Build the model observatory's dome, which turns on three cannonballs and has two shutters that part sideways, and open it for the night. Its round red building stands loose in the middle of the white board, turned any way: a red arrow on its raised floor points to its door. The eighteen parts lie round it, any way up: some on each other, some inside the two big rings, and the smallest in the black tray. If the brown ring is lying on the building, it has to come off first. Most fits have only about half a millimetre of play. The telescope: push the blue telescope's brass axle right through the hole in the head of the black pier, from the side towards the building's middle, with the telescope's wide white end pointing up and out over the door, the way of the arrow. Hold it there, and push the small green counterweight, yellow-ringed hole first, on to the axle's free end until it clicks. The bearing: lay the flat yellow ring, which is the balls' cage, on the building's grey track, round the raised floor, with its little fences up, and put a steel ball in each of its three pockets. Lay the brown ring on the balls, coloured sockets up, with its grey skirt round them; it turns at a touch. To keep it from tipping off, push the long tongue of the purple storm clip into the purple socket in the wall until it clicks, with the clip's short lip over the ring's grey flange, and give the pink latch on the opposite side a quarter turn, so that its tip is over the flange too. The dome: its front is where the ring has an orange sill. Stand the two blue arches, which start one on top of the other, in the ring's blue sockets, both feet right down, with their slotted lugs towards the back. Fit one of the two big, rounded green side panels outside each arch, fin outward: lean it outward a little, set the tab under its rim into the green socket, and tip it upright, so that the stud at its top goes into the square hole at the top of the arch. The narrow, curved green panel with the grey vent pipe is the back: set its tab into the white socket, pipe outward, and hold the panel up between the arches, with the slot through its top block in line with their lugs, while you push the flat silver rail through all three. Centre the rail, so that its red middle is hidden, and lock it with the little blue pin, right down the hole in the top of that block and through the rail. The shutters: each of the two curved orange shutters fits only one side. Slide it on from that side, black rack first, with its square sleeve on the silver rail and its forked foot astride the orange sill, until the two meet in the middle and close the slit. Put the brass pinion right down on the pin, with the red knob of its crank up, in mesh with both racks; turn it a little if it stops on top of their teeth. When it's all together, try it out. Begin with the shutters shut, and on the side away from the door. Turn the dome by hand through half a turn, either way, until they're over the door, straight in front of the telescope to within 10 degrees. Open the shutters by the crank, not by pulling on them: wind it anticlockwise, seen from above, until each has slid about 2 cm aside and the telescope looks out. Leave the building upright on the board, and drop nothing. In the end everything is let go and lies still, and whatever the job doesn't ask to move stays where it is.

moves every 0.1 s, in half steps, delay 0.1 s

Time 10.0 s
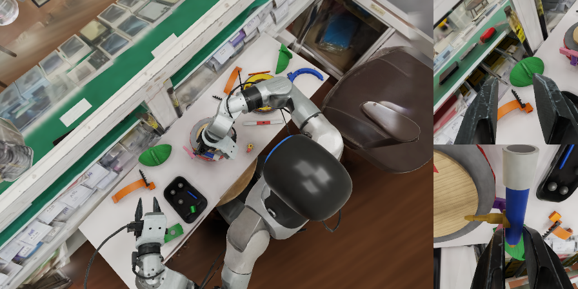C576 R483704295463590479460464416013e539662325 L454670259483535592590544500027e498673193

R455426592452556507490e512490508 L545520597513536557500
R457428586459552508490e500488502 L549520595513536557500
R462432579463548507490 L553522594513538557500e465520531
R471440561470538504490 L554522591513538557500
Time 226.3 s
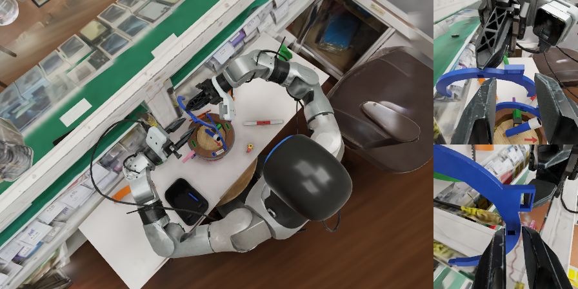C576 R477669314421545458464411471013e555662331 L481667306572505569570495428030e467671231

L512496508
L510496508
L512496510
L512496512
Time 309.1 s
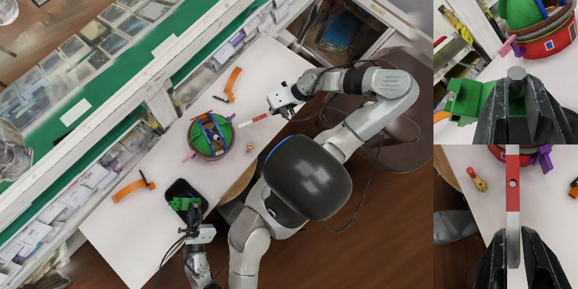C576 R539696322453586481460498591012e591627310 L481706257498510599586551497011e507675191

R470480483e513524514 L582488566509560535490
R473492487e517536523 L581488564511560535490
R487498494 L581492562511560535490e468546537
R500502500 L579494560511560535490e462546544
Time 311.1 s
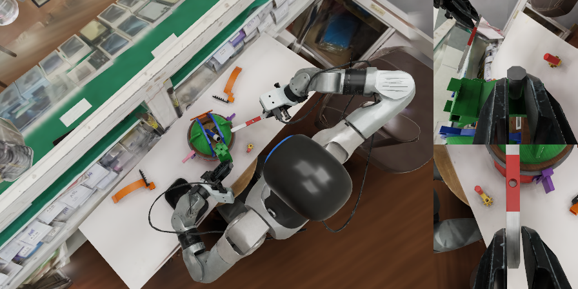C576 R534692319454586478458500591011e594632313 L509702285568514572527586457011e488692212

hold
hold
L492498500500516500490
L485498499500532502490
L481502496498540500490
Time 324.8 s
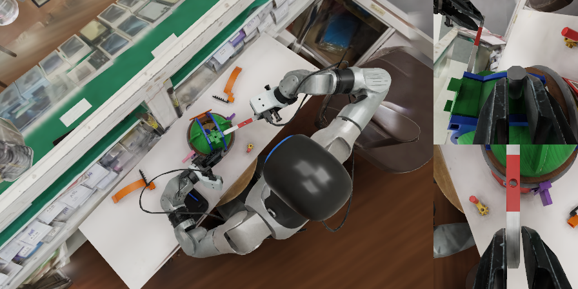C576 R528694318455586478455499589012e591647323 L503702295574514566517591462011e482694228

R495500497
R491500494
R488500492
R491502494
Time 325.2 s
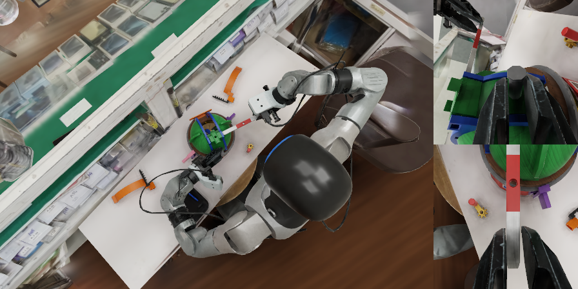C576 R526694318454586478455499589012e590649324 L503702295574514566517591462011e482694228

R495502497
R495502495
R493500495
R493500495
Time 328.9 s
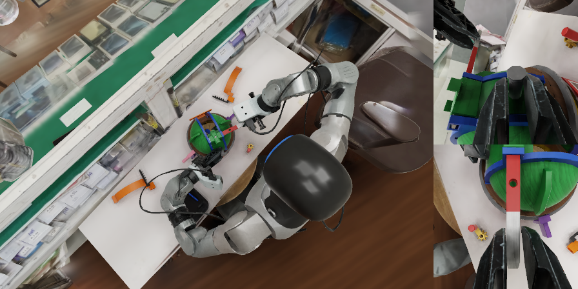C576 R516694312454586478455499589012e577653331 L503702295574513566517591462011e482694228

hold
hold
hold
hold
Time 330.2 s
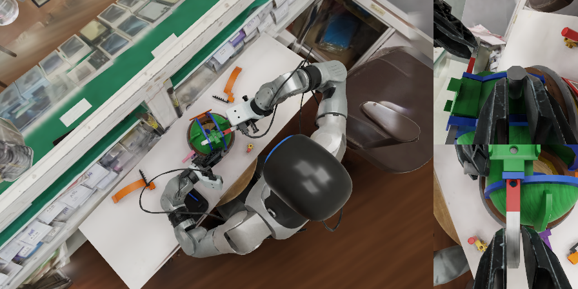C576 R511694310454586478455499589012e570655332 L503702295574514566517591462011e482694228

R489502494
R488502492
R491500494
R493500495
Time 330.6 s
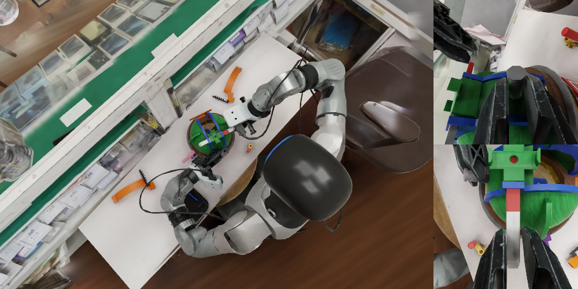C576 R509694309454586478455499589012e568653332 L503702295574514566517591462011e482694228

R493500497
R495500497
hold
hold
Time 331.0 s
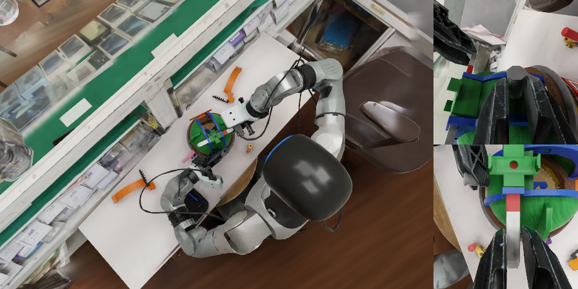C576 R508694308454586478455499589012e567653333 L503702295574514566517591462011e482694228

hold
R500500500500500498500
R500498498499498496500
R498498498
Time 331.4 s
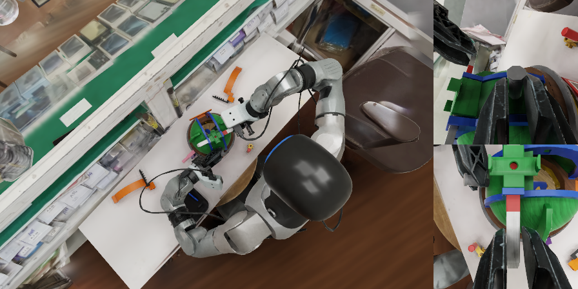C576 R508694308454586478455499589012e567653333 L503702295574514566517591462011e482694228

R496500501
R496500499
R496500499e498486500
R495500497e498484498
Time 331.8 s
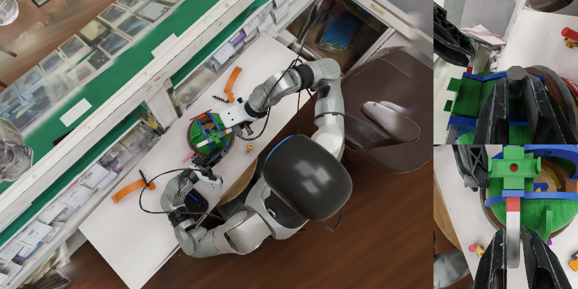C576 R508694308455587478454500589012e565653333 L503702295574514566517591462011e482694228

R497500496
R495500495
R491498496
R489498494
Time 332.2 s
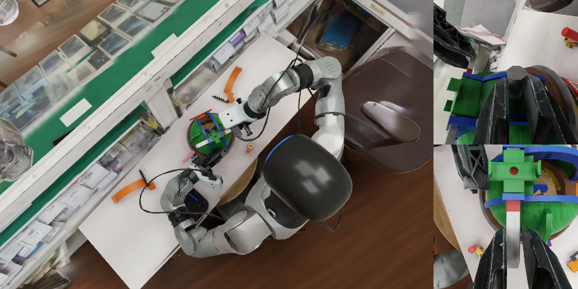C576 R507694308455587478455499589012e565651333 L503702295574514566517591462011e482694228

R491500496
R493500497
hold
hold
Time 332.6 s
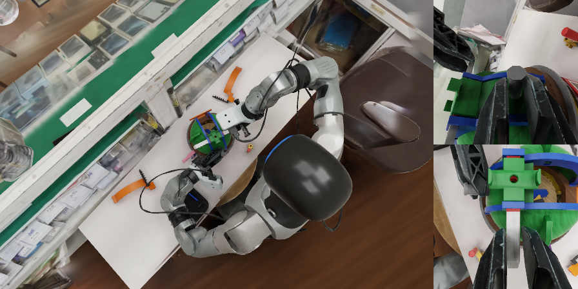C576 R506694307455587478455500589012e563651333 L503702295574514566517591462011e482694228

hold
hold
R500500500500500500514 L498500500500500500514
R502500500500500500509 L498500500500500500509
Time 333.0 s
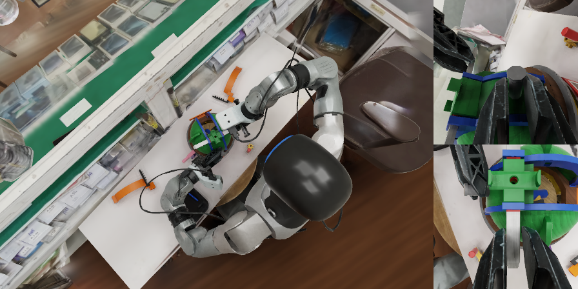C576 R506694307456587477454500589014e563651333 L503703295574514566517591462012e482694228

L502498500502500500506
L506490501
R505488505 L497490493
R510478508 L487488484
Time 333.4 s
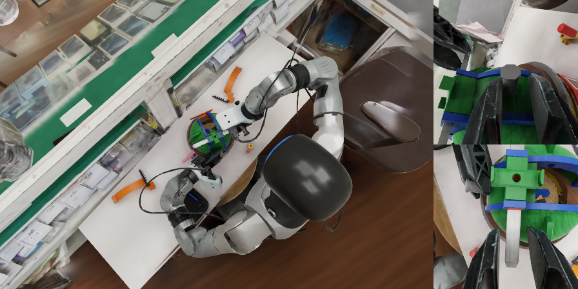C576 R506694307456587477455500589021e563651333 L502704295573516566516590460020e482694228

R509480504 L485488485
R509482502 L489488484
R509482502 L491488485504504499500
R509480504e513476495 L489488486
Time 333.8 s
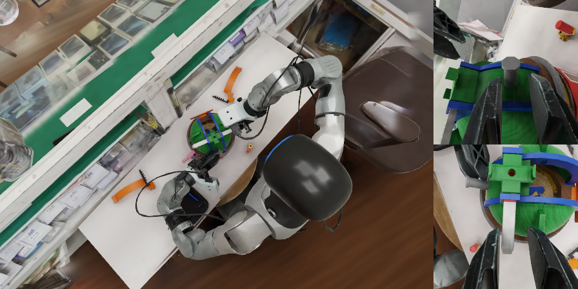C576 R507691308455587478455500589021e565649332 L499703293573516567517590460020e481693227

R507484503e511478496 L491490487
R506488501 L493490487
R508492498 L493490487
R506490501 L494490489
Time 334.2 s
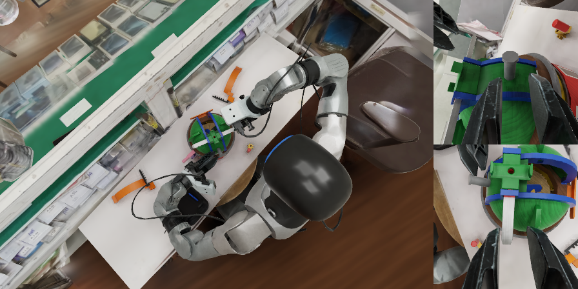C576 R509688309455587478455499589021e567646332 L497703291573516566517590459020e479691226

R506490501 L494490489
R504490501 L497492493
R502494502 L499492494
L502492498
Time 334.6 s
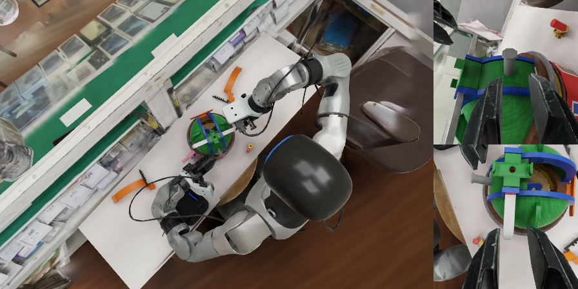C576 R510687309456587478455500589021e568645332 L496703290573516566517590459020e479690226

L502492498
L502492498
L502492498
L502494498
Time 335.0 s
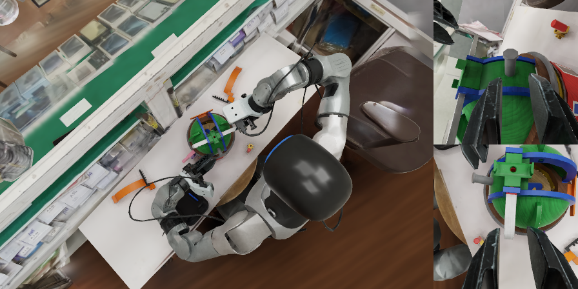C576 R510687309456587477455500589021e568645332 L496702290574516566517590460020e478690226

L502496498
hold
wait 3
L489496486493506503495
L479494474485512509495
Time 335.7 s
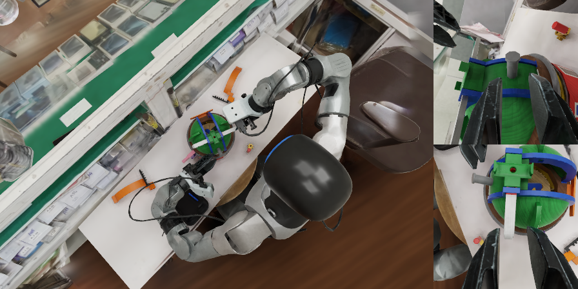C576 R510687309456587477455500589021e568645332 L496701289574516565516591461019e477689226

L477494466469522520500
L485496464460530526500
L491502463453532531500
L493510465449530532500
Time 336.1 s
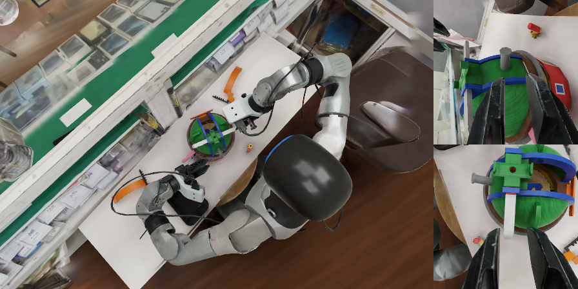C576 R510687309456587477455500589021e568645331 L491699284578538550494584445016e470676227

L489518461448528536500
L482520461450526538500e489460516
L473528456453522544500e492470514
L467532457456520549500
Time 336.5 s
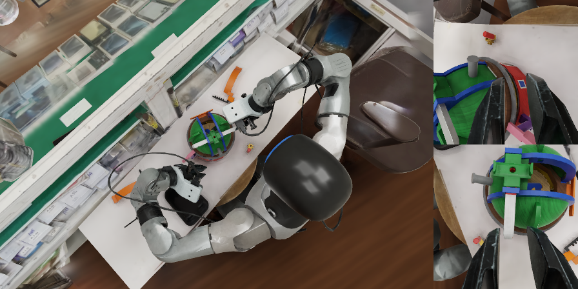C576 R510687309456587477455500589021e568645331 L489701277572567520464560428016e466666230

L455542458460516557500
L447552455461514560500
L441558456469508559500
L441560460474504556500
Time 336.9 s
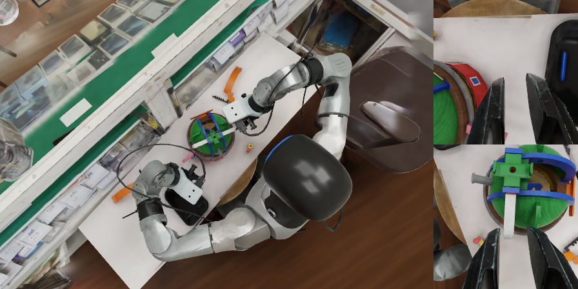C576 R510687309456587477455500589021e568645331 L482708270548588495442528423016e466662231

L449558467482498546500e501488494
L457554476489496539500e501488494
L468546480491496528500
L481540487495498517500
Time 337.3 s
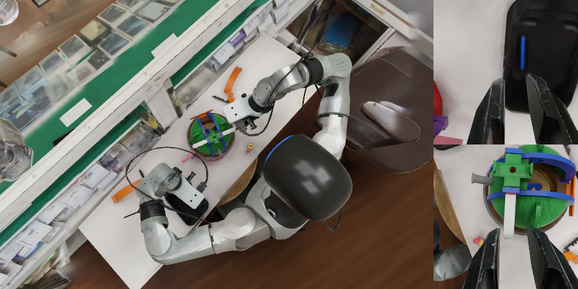C576 R510687309456587477455500589021e568645331 L475717264525596486438504422016e466661230

L487524494498498511500
L490512500499498506500
L493504503
L494502503
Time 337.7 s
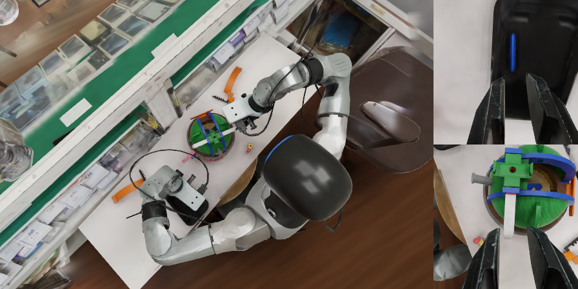C576 R510687309456587477455500589021e568645331 L474721262520597484438500421016e466662230

L494502501
L494502501
L494502501
L496502501
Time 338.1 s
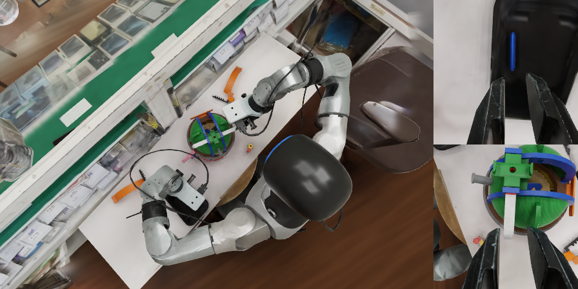C576 R510687309456587477455500589021e568645331 L474721263520597484438500421016e466662230

hold
hold
L502514502
L504524499
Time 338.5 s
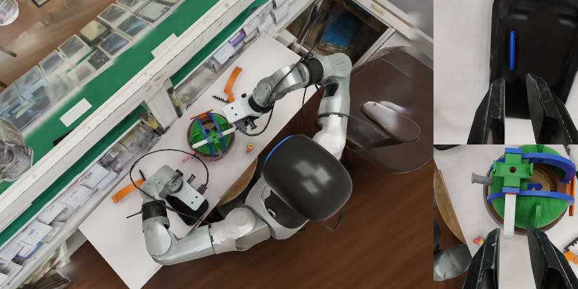C576 R510687309456587477455500589021e568645331 L474721263519597484438499421016e466662230

L504526499
L502522500
L502518500
L502516500
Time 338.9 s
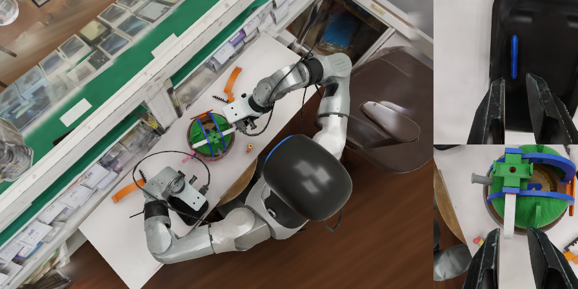C576 R510687309456587477455500589021e568645331 L474726262520597484439499421016e466664230

L500508500
L500508500
L502510500
L502512500
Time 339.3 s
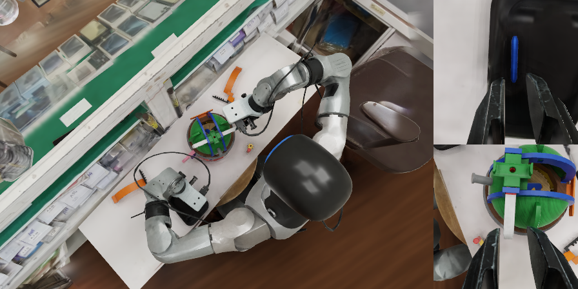C576 R510687309456587477455500589021e568645331 L475728262519597484439499421016e466665230

L502512500
L500508500
hold
hold
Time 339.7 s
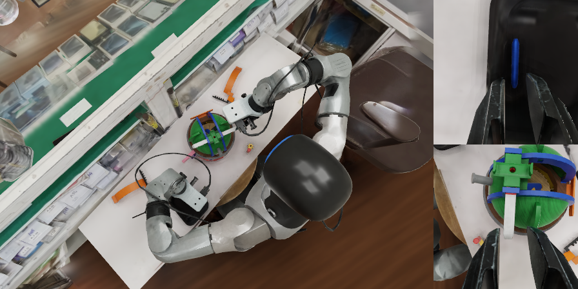C576 R510687309456587478455500589021e568645331 L475729262519597484439499421016e466666230

hold
L502500502500502500485
L502500500500500500485
L502502500500500500495
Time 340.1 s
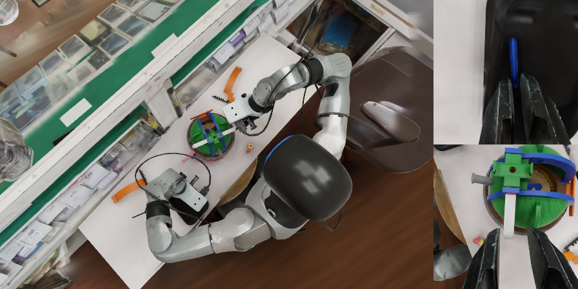C576 R510687309456587478455500589021e568645331 L475729262519597484438499421005e466666230

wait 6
L502486500
L502470500
L502458500
L500454498
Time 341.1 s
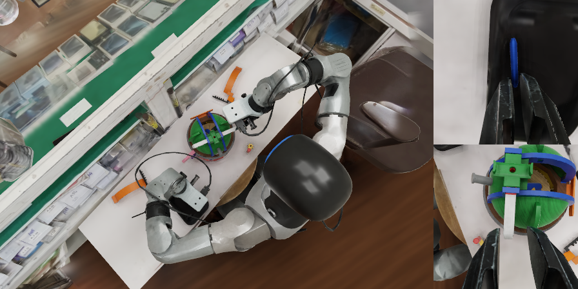C576 R510687309456587478455500589021e568645331 L475727262519597485439500421005e466665230

L500468498
L500482498
L498492498
L496494499
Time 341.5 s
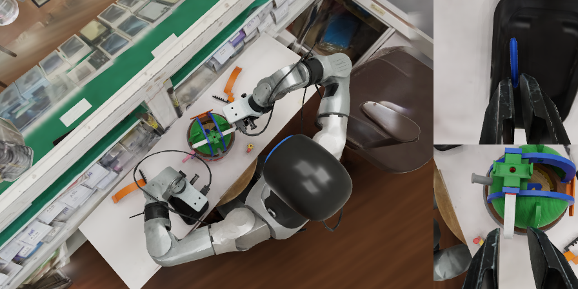C576 R510687309456587478455500589021e568645331 L475723262520597484439500421005e466662229

L496494499
L496494499
L498494500
hold
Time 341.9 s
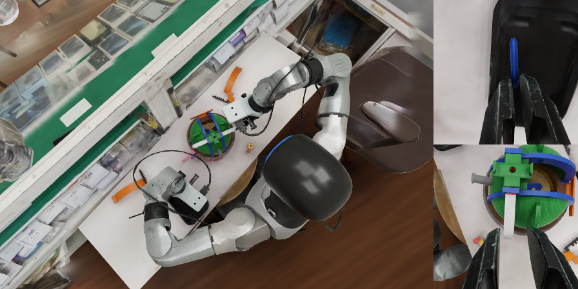C576 R510687309456587478455500589021e568645331 L475722262519597485439500421005e466662229

hold
hold
hold
R508488509490502502500 L503478507508506500496
R516478517481502506500 L509456515517512503496
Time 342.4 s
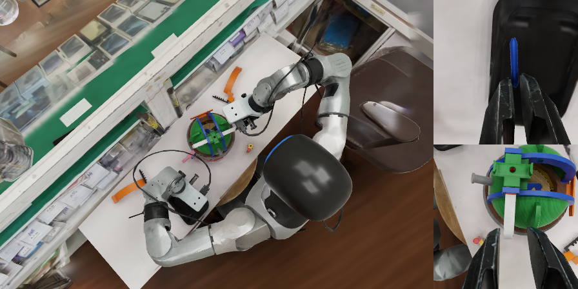C576 R510686309456587477455501589021e570645331 L475722262519597485438500421005e466661228

R517484535465508517500 L518426531536524505496
R515494544452510526500 L529410543549534509496
R516504554453510542500 L534406552557540509496
R515502556459510553500 L537410554559542509496
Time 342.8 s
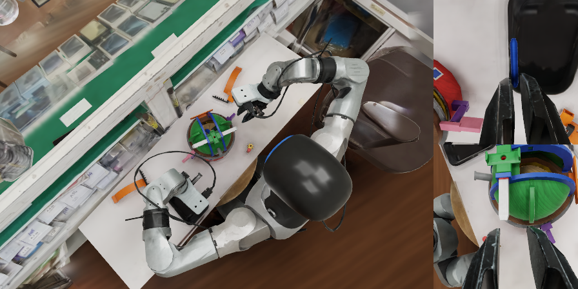C576 R515687315447575460461520590021e581648329 L477709267514599503428512432005e468655224

R522502561472508564500 L533416553557542511496
R524496563481506571500 L530420551557542511496
R533496565492504575500 L528428552557542511496
R537498564498502576500 L526434550557542511496
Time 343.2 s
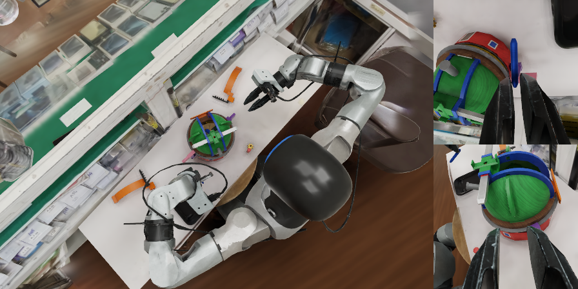C576 R520690326424543452460526588021e591654324 L484694276513593534413527460005e470650219

R535500556501500569500e498594492 L522440551558540513496
R536500552503502560500e486594492 L522446549558540513496
R529496543507502548500 L520452551558540513496e507510484
R523498534508500539500 L516454554560540515496e506516487
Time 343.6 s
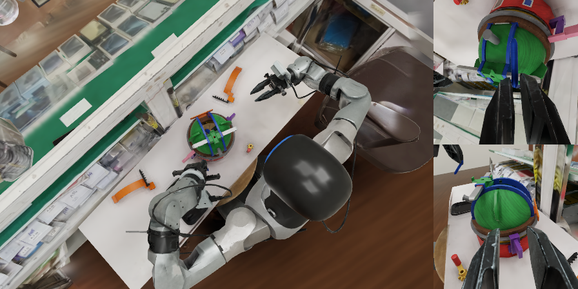C576 R526691335413509451452510587021e590668322 L489685283521578558405531493005e472649216

R510496519503500528500 L517456556562540515496
R500496508502500520500 L513452559567540518496
R498496500502500510500 L514462554565542518496
R498496500 L513470555564542516496
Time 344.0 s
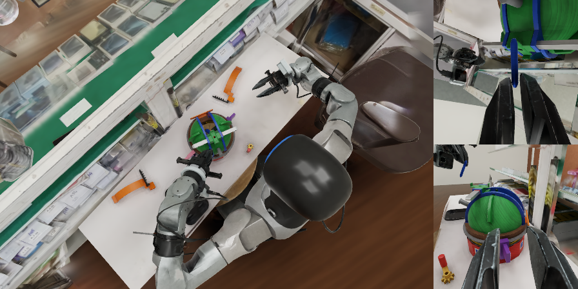C576 R527692338413496451451501587021e586676322 L494680291535557574407525526005e473653214

L509484547558538515496
L506496540552532515496
R500496500 L500512531539524511496
R500496500 L501518524532520510496
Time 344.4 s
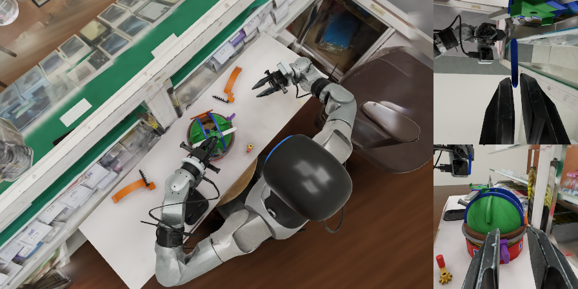C576 R527692338413496451451500587021e586676322 L498677299552532579415507552005e471665217

L497526517522514508496
L498530511516510507496
L501520504509506502496
L502512502
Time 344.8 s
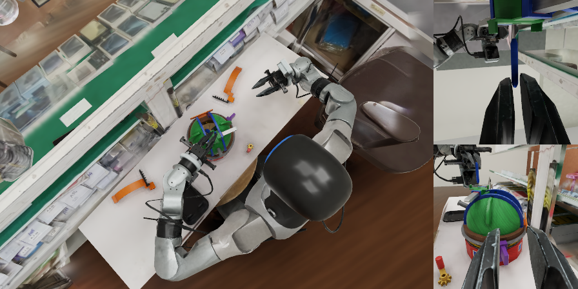C576 R527691338413495451451499587021e586676322 L497681302557525578420496559005e470667219

L502508500
hold
hold
hold
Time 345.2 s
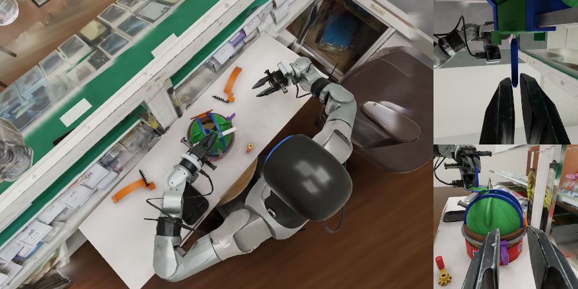C576 R527691338413495451451499587021e586676322 L498682302558523578420497560005e470666219

hold
hold
hold
hold
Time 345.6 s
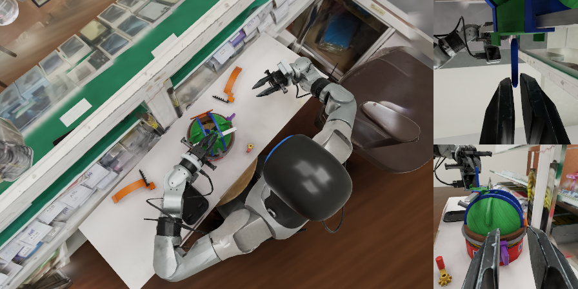C576 R527691338413495451451499587021e586676322 L498682302558523578420497560005e470666219

hold
L498498502502500502496
L497498505503498504496
L496500503
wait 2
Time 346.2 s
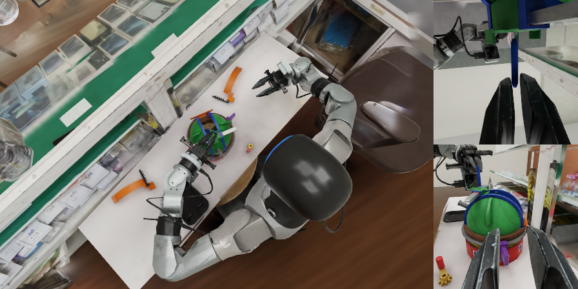C576 R527691338413495451451499587021e586676322 L497682303557523579420495559005e470666220

hold
L498502500
L498504500496502501496
hold
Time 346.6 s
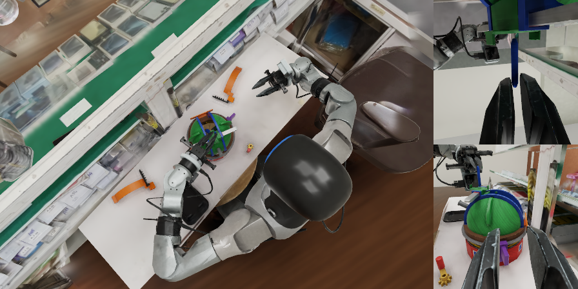C576 R527691338413495451451499587021e586676322 L497682303557523579420495559005e470665220

L500504498
L502504498
L502504498
L502506498
